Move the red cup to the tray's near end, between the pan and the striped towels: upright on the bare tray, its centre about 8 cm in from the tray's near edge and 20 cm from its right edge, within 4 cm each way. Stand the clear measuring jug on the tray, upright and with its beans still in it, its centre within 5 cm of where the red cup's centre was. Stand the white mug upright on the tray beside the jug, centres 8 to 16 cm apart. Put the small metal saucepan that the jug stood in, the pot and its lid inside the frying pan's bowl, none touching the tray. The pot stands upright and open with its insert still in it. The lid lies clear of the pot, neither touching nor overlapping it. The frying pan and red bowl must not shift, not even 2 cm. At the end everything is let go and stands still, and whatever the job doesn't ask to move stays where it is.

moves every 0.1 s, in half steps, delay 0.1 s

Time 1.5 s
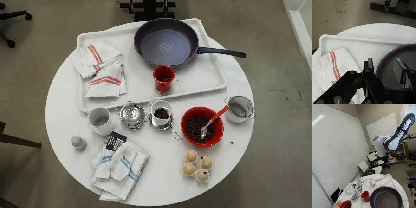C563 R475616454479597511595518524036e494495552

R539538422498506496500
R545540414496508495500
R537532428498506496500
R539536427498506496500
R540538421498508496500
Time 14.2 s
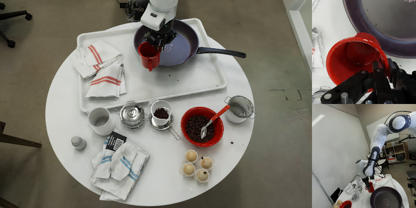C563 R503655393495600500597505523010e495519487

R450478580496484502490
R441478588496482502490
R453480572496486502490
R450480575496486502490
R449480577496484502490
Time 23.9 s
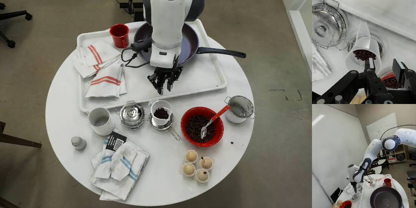C563 R509660347500597477585512551032e495548468

R527500466503502492500
R526500472503502492500
R525498476503502492500
R524498478503502492500
R524498478503502492500
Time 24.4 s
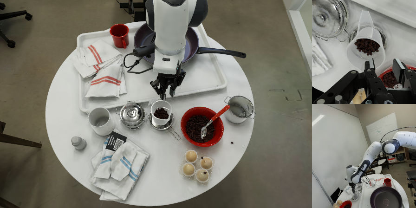C563 R511660341500597475585513551032e496554466

R522498484505502494500
R520498490506502492500
R517498493506502492500
R515496496506502492500
R516496499505502494500
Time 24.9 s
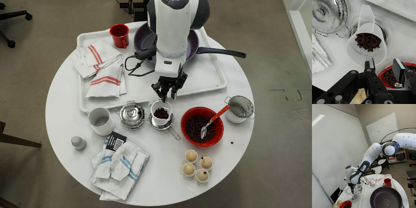C563 R512660338500597475585513551032e497558466

R517496500505502494500
R514496501505502494500
R510498500
hold
hold
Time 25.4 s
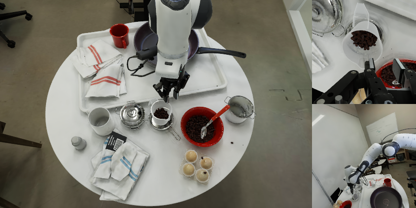C563 R515659338503597477587509549032e498559465

hold
hold
hold
hold
hold
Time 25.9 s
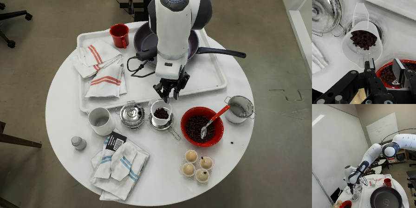C563 R515660338503597478586509549032e498560465

R498522499
R500542497
R500558497498498499500
R502560494
R503546490
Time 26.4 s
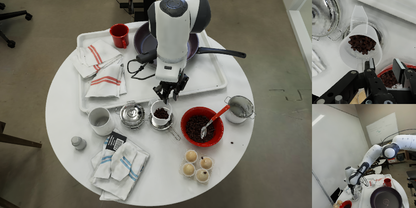C563 R514665339503598479586508550032e498562465

R502534487
R502526484494500501500
R502522484494500501500
R502520487
R502520487
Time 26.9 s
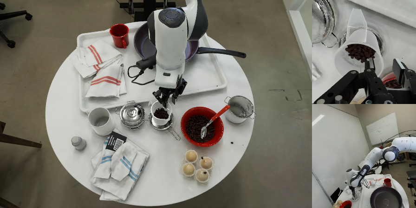C563 R514671339504598479586507551032e498568464

R502520487
R502520487
R501516488
R503510490
R503506490
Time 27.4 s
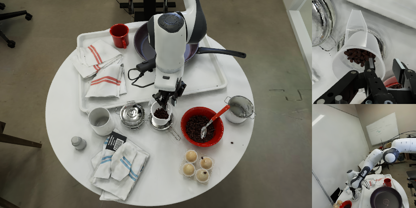C563 R514675339504598479586507551032e498571464

R503502490
R503500490
R503500490
R503502492
R502502494
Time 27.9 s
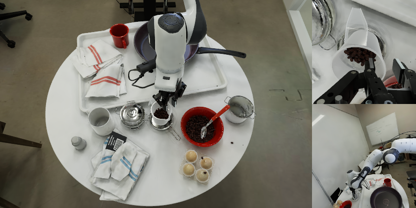C563 R514675338504598478586508551032e498572464

hold
R497500498
R494500498
R496498499
hold
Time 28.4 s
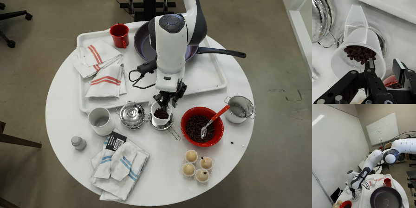C563 R515675337504597477586509551032e498573464

hold
hold
hold
R499500502500502500467
R499500502500502500467
R499500502500502500470
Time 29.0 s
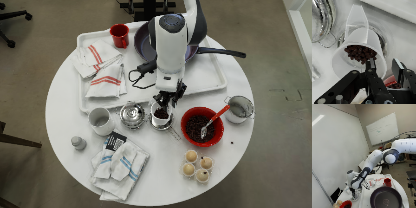C563 R515675337503597477586509551025e498573464

R499500502500502500479
R499500502500502500488
R500500503500500500494
R500500503500500500494
R500500503500500500494
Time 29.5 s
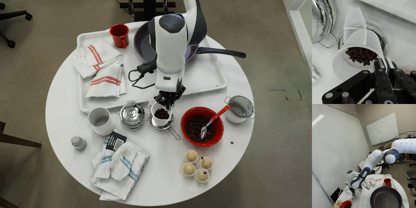C563 R514675337503597477586509550006e498573464

hold
hold
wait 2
R499476504
R499452504
R499418504
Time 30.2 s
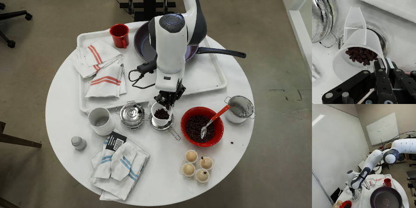C563 R514675337503597476586509550006e498573464

R499386504
R497402508
R497432515
R496468519508500499494
R496490519508500499494
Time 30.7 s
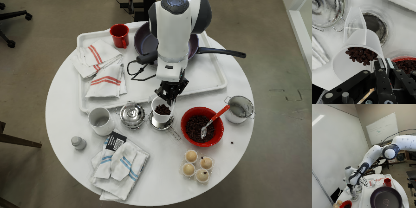C563 R515661335503597474586511550006e498563465

R498498516507500497494
R499494512
R500490507
R501488506
R500490503
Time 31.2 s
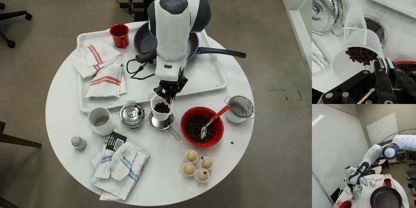C563 R514661337503597477586509550006e497561465

R502494501
hold
hold
R502504501
hold
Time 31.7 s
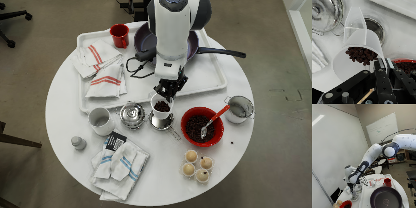C563 R514660338503597477586509550006e497560465

hold
hold
R501498496
R501500496
R501500496
R501500496
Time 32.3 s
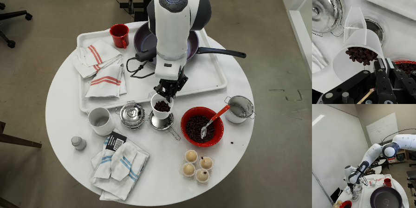C563 R514660338504597478586508550006e497560465

R501500496
R501498496
R501500496
R499500494
R500500497
R498500526499498502494
R499502556499494502494
R498504580502494501494
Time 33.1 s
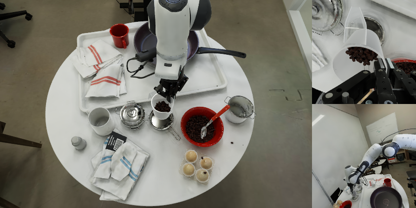C563 R515660338504597476586509551006e497559465

R495502605503492502494
R495496620503492502494
R495494630503490502494
R496492611503492502494
R496494614503490502494
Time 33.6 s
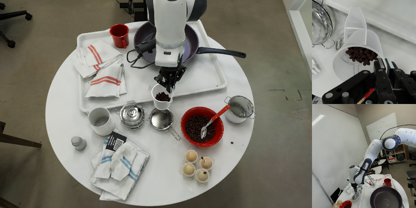C563 R515662351505597476584509554006e495546469

R496498614503490502494
R496502621502490501494
R498502602500490503494
R498514588500492503494
R499522573500492503494
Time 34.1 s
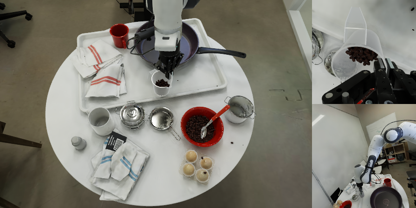C563 R514663367507597477581508557006e493535475

R501528563500494503494
R498530553500494503494
R498524543500494503494
R496520529
R495516516
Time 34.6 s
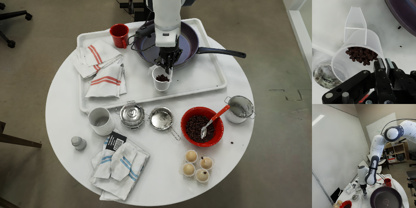C563 R515669375507597478580508559006e493533476

R496516509
R496518505
R498522503
R498528503
R499526502
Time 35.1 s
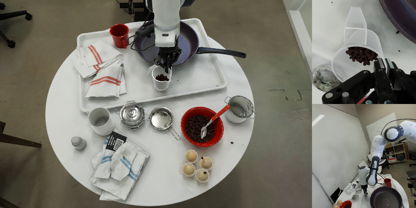C563 R514671377507597478580508560006e493533476

R499520502
R500514500
R501510498
R500508497
R500508497
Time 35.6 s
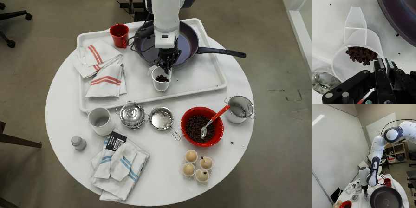C563 R514673378507597478580508560006e493534475

R501508498
R501508498
R501506498
hold
R501500496
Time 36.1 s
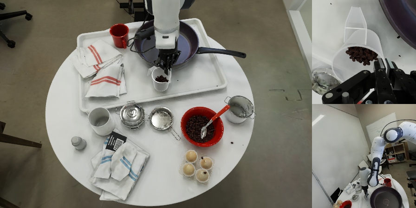C563 R514674378507597478578509562006e493535475

R501498496
R502498497
hold
hold
hold
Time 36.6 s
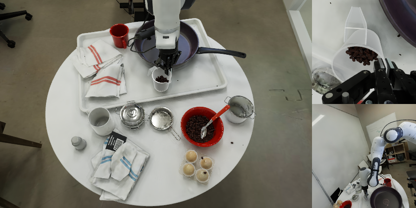C563 R514674377506597477579509561006e493535475

hold
hold
R499500502500500500522
R499500502500500500522
R500500500500500500522
R499500502500500500513
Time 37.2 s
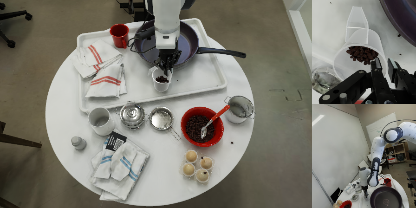C563 R514674377506597477579509561015e493535475

R499500502500500500505
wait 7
R502464504
R504428505
R486418485501510498500
R468420469501518496500
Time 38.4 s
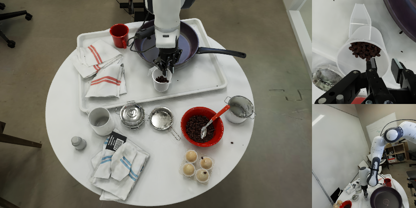C563 R514670376506597476579510560028e493534475

R457436464501522496500
R446458451500528493500
R444476442501532491500
R447486440501532491500
R449494431500534490500
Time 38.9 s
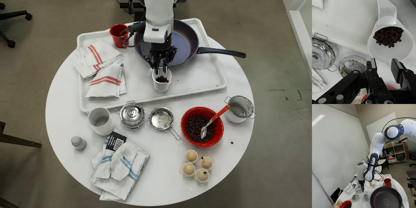C563 R505660367504596473587510548028e491531477

R448502425500536490500
R451506425500534490500
R449508421500534490500
R448510418498534489500
R452510420497532490500
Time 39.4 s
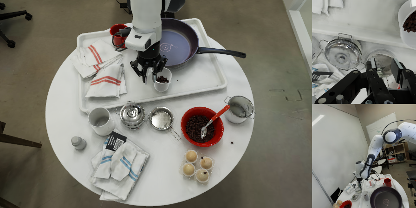C563 R494658355501595470596508528028e489537474

R448514418497534490500
R449516421498534489500
R454516424498532489500
R469516438499524492500
R479522448499520492500
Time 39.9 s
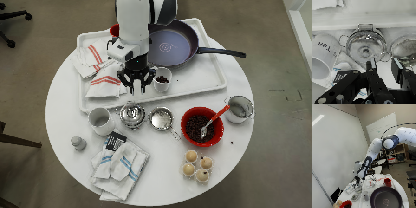C563 R483659343498594467599505509028e488547469

R485526457500518493500
R487528463500516493500
R489526467500514493500
R491522471500512493500
R494520474500512493500
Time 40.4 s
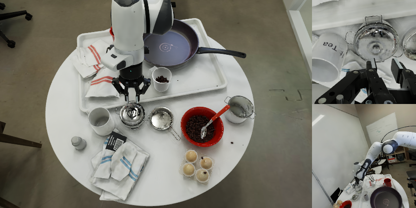C563 R479663338497594466600503499028e487555467

R495516476499510494500
R494516478501510496500
R495516479502510494500
R497512483502508494500
R499510487502506494500
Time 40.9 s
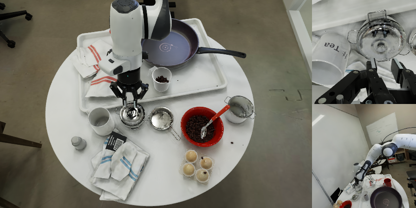C563 R477665335496594465600502494028e487560465

R501506491501504496500
R505504494
R504504495
R505504496
R502504497
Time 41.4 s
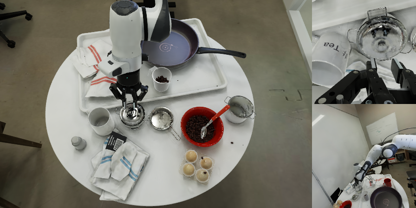C563 R477666333496594465600501492028e487562465

R501504498
hold
hold
hold
hold
